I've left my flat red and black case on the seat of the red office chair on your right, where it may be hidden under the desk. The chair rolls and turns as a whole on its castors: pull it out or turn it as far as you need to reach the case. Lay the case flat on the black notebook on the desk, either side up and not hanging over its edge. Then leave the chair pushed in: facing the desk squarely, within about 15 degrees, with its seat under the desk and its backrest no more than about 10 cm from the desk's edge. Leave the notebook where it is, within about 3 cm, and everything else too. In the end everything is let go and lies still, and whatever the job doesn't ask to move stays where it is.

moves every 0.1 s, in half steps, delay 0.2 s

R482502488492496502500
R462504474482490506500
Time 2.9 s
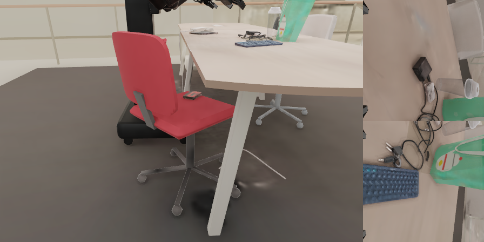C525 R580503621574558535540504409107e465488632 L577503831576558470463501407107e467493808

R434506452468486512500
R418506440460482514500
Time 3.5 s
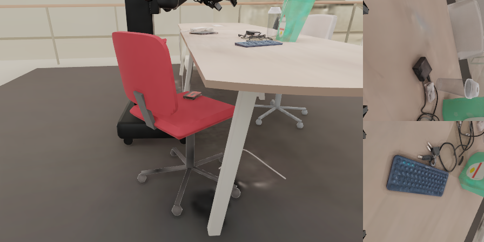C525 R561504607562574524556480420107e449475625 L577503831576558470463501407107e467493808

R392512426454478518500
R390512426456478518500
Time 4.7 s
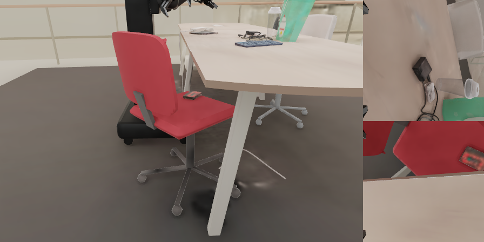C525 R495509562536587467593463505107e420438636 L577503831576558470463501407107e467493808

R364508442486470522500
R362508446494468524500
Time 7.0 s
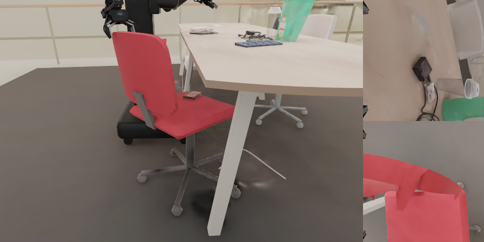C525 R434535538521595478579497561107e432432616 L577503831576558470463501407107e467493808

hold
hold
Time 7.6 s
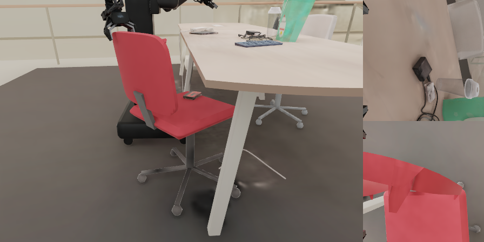C525 R434537538521595478579496561107e433434616 L577503831576558470463501407107e467493808

R500496500500500500460
R498496502502500500460
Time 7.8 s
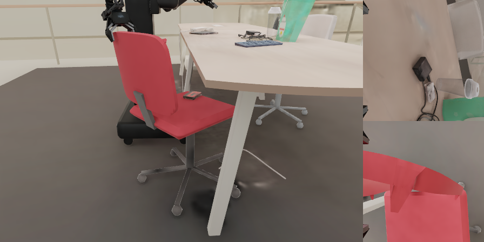C525 R435537537521595477579497562089e433433616 L577503831576558470463501407107e467493808

R504500504502500500460
R502498500500500500460
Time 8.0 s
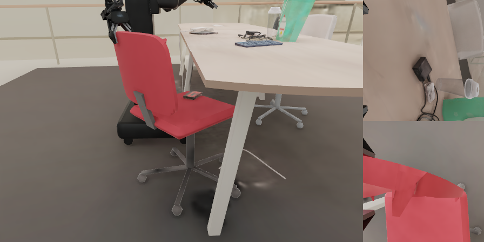C525 R434536537521595477579497561069e432433616 L577503831576558470463501407107e467493808

R488498506500502500460
R476500510500504500460
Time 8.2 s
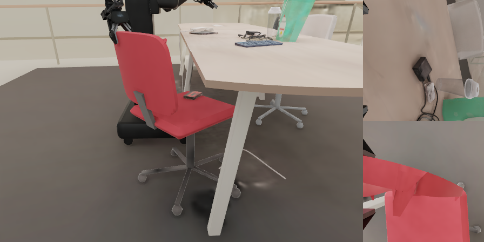C525 R434536537521595478579497561067e432433616 L577503831576558470463501407107e467493808

R454500518500508502490
R434500522500512502490
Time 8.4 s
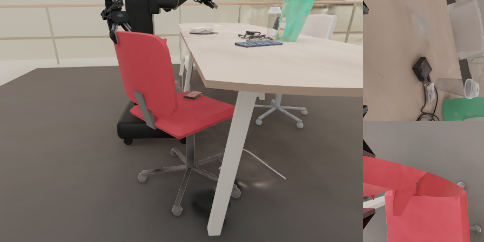C525 R434536538522595478579496561066e432433616 L577503831576558470463501407107e467493808

R410500530500516504490
R394500536500518506490
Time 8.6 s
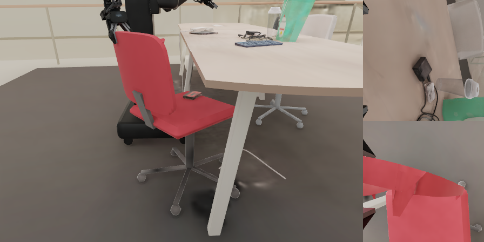C525 R432536539523595477580495560065e431433617 L577503831576558470463501407107e467493808

R386500540500518506490
R388500540500518506490
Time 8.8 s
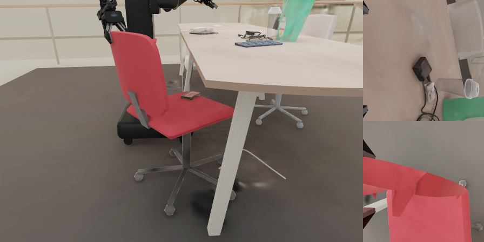C525 R425536542523594476582494556064e429433620 L577503831576558470463501407107e467493808

R392500538500516506490
R396500536500516506490
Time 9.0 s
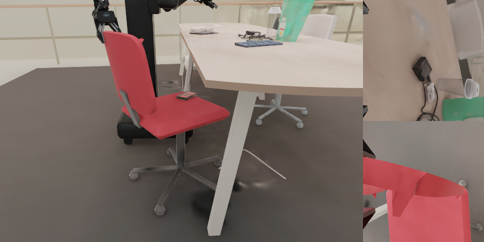C525 R415536545521595475586494552064e427434623 L577503831576558470463501407107e467493808

R400500534500514506490
R402500534500514504490
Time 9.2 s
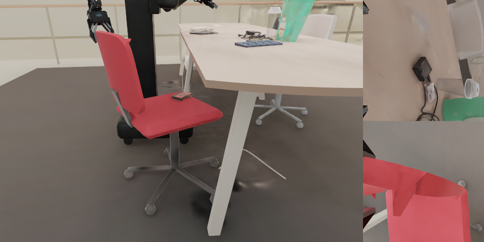C525 R406536549519595474588495547064e425435625 L577503831576558470463501407107e467493808

R414500530500512504490
R424500528500512504490e504514498
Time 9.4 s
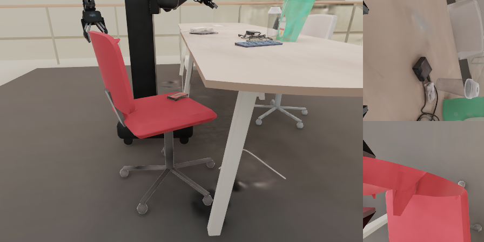C525 R400536551518595474589495544064e425436626 L577503831576558470463501407107e467493808

R442500520500508504490
R456500516500504504490
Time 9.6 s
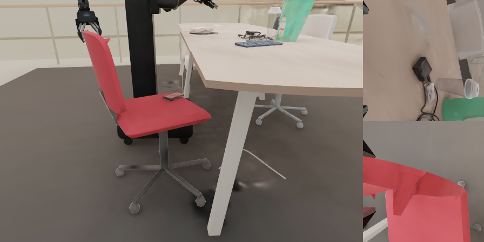C525 R392536554517595473591495541064e425438626 L577503831576558470463501407107e467493808

R476500508
R488500502
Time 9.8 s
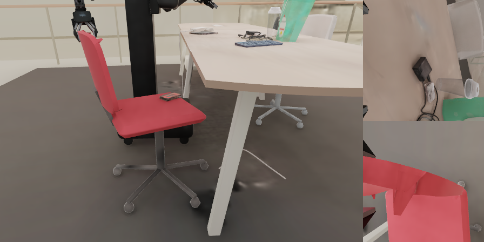C525 R386536556516595473592495538064e426440626 L577503831576558470463501407107e467493808

R492500502
R492498502
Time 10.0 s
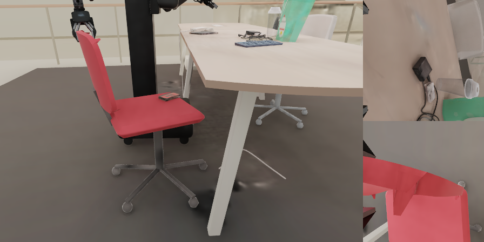C525 R384536557516595473592495538064e426441626 L577503831576558470463501407107e467493808

R492498502
R492498502
R492498502
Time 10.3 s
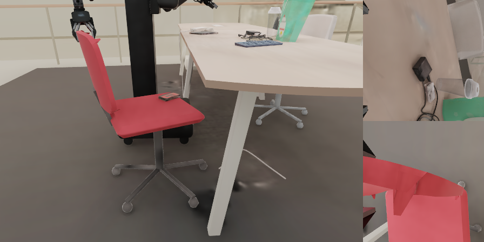C525 R384536557516595473592495538064e426441625 L577503831576558470463501407107e467493808

R492498500
R492498500
R494498500500502502540
R496498500500502502540
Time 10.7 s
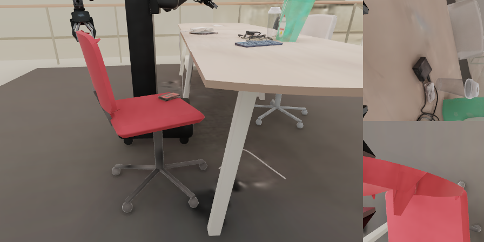C525 R384536557516595473592496538064e426441625 L577503831576558470463501407107e467493808

R500498502500500500537
R510504500500500496518
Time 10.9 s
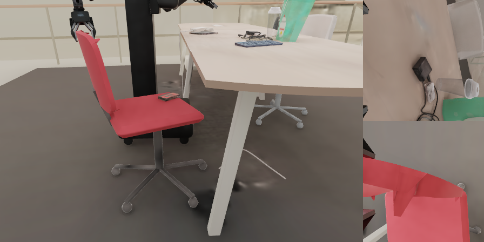C525 R383536557514595472593497538069e426441625 L577503831576558470463501407107e467493808

R508474500500500498505
R504446502
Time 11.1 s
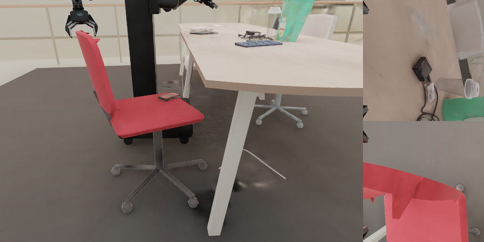C525 R382535557513595473593498537103e426440626 L577503831576558470463501407107e467493808

R502404514500502500500
R512384522502504500500
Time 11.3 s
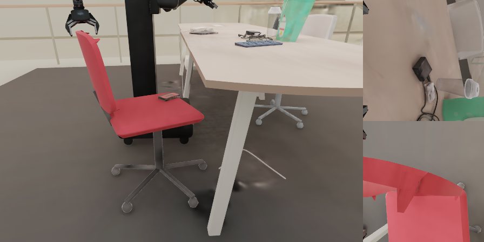C525 R383532557514595472593497537106e424436627 L577503831576558470463501407107e467493808

R560422532502514502500
R608474542502524502500
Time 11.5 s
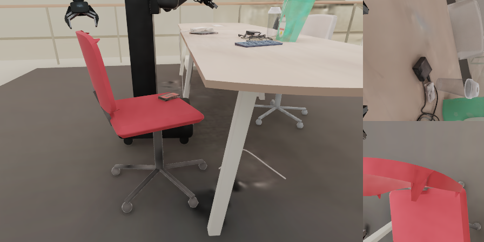C525 R384526559515595472593496536106e422429630 L577503831576558470463501407107e467493808

R640506552504526496500e492432546
R636514550504526498500e498450532
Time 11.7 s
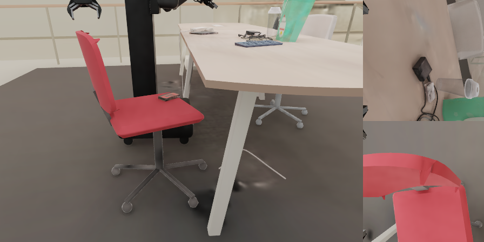C525 R390517563510595472596498527106e419416637 L577503831576558470463501407107e467493808

R622538554508530500500
R620556552506534498500
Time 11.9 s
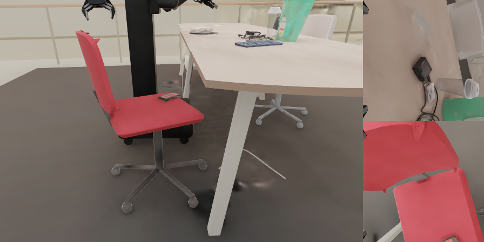C525 R402517566509595471598497519106e418411641 L577503831576558470463501407107e467493808

R616580546504536496500
R608594542504536494500e496552490
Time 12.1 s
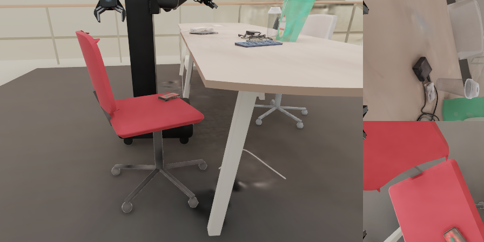C525 R415522572502596472600499503106e417410644 L577503831576558470463501407107e467493808

R600608544506538494500e502560474
R586614546508538500500
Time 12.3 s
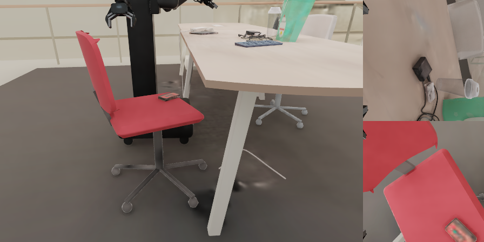C525 R426530576499596472599498489106e415416646 L577503831576558470463501407107e467493808

R590618546508538496500
R598616542506538494500
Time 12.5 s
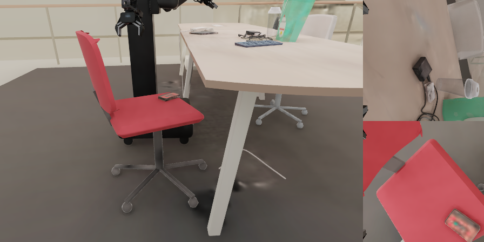C525 R434541579494596474597499474106e416423643 L577503831576558470463501407107e467493808

R596616540506540496500e528608476
R596616542506540494500e540606470
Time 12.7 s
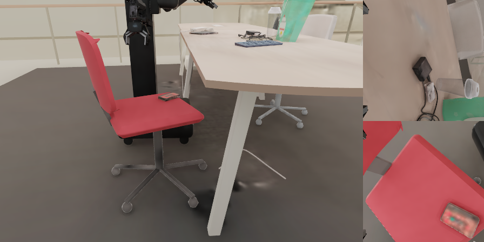C525 R441552583490597477592500460106e416434643 L577503831576558470463501407107e467493808

R586618540506534498500
R584622538506532498500
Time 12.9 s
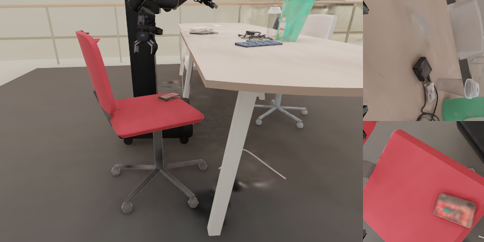C525 R450564586488597480584499446106e420446641 L577503831576558470463501407107e467493808

R582620528504526496500
R574620522504520496500e582598482
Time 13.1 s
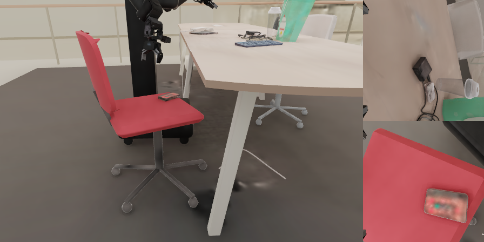C525 R457576590485597483576501436106e425457640 L577503831576558470463501407107e467493808

R558606512504512498500e580576476
R546590506502506500500
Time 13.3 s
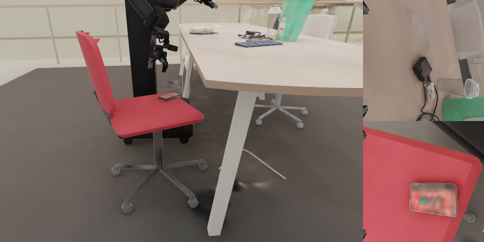C525 R463588592484598485570501429106e432468640 L577503831576558470463501407107e467493808

R534568506
R530552506502504498500
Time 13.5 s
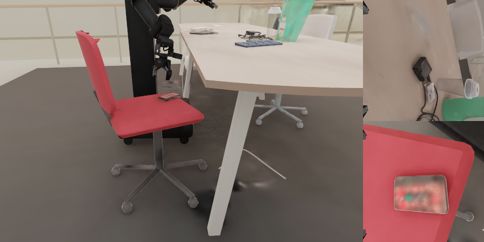C525 R468598593484598486567501426106e440476638 L577503831576558470463501407107e467493808

R518526502
R512508504
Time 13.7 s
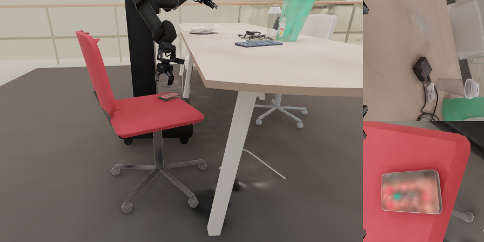C525 R470604593483598487567501425106e445480637 L577503831576558470463501407107e467493808

R506500502
R506500502
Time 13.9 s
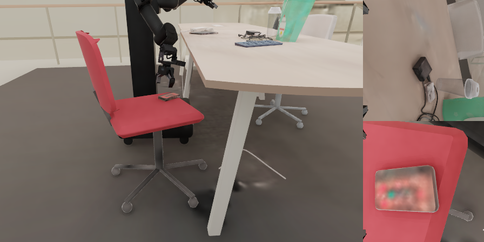C525 R472607593484598487566501425106e448482637 L577503831576558470463501407107e467493808

R506500502
R506500502
R506500502
R504500502
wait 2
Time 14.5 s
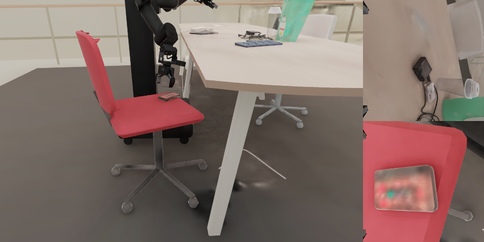C525 R472607593484598487566501425106e448482637 L577503831576558470463501407107e467493808

hold
hold
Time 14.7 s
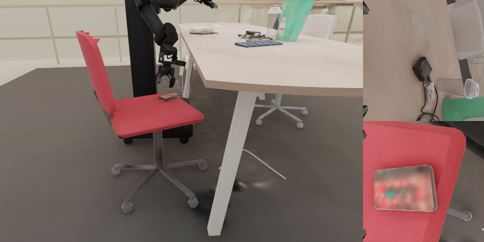C525 R472607593484598487566501425106e448482637 L577503831576558470463501407107e467493808

R506514498500496500500
R512530496500494500500
R512542494498494500500
R510550494
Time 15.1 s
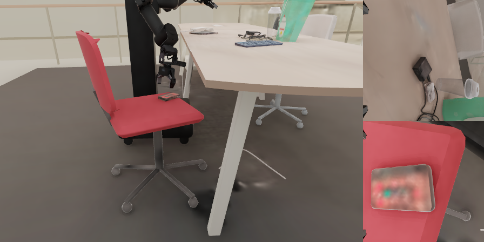C525 R473609593485598487567501426106e450483637 L577503831576558470463501407107e467493808

R506546496
R506540496
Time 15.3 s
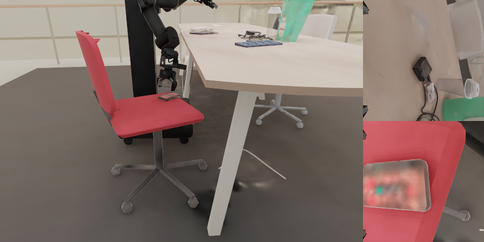C525 R474613593485598486568500427106e455486636 L577503831576558470463501407107e467493808

R502530496
R500522498
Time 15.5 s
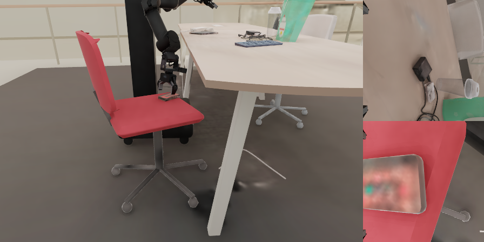C525 R475618592485598486569500427106e461489636 L577503831576558470463501407107e467493808

R500512498
R500504498
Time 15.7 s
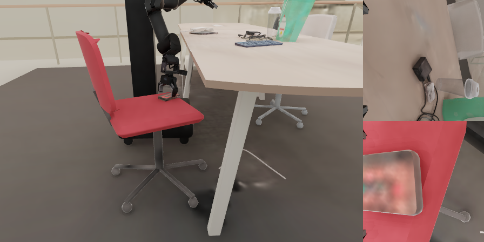C525 R475621592485598486569500427106e465490636 L577503831576558470463501407107e467493808

hold
hold
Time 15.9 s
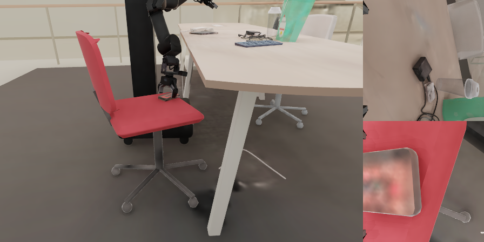C525 R475622592485598486569500427106e468491636 L577503831576558470463501407107e467493808

hold
hold
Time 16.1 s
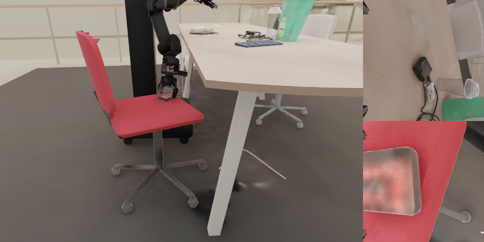C525 R475622592485598486569500427106e468491636 L577503831576558470463501407107e467493808

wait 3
R500500500500498500460
R500500500500498500460
R498500500500500500460
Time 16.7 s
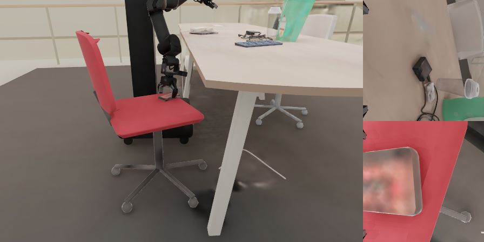C525 R475622592485598486569500427102e468491636 L577503831576558470463501407107e467493808

R498500500500500500460
R498500500500500500460
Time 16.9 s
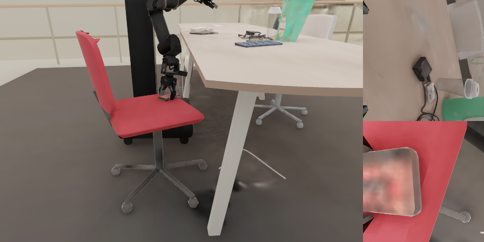C525 R475622592485598486569500427075e468491636 L577503831576558470463501407107e467493808

R498500500500500500460
R498500500500500500460
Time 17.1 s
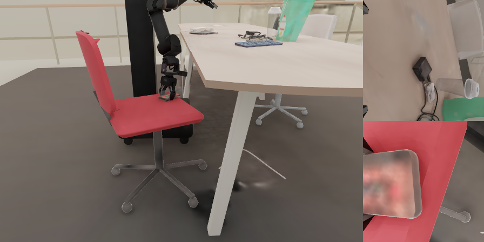C525 R475622592485598486569500428072e468491635 L577503831576558470463501407107e467493808

hold
hold
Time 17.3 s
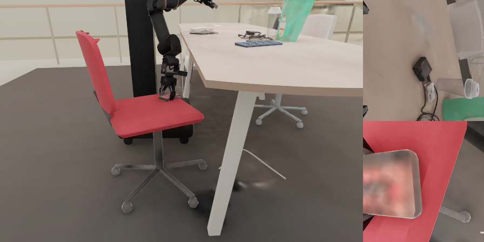C525 R475622592485598486569500428072e467491635 L577503831576558470463501407107e467493808

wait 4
R500476502504498498490
R500454502510494496490
R494428500514492494490
R494410500516490492490
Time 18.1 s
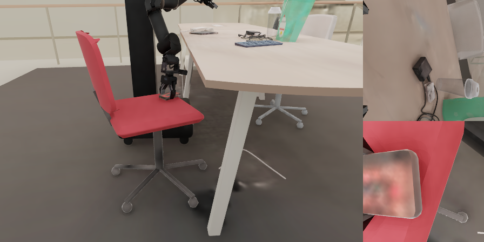C525 R476619593486598489570502428072e463489635 L577503831576558470463501407107e467493808

R496386502518488490490
R496370504522488490490
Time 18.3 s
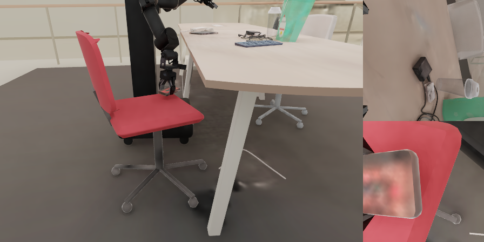C525 R476611593489599495572504430072e454483633 L577503831576558470463501407107e467493808

R500360502518490490490 L496500488500504500500e486492508
R504356500512492492490 L492502476498508498500e478492506
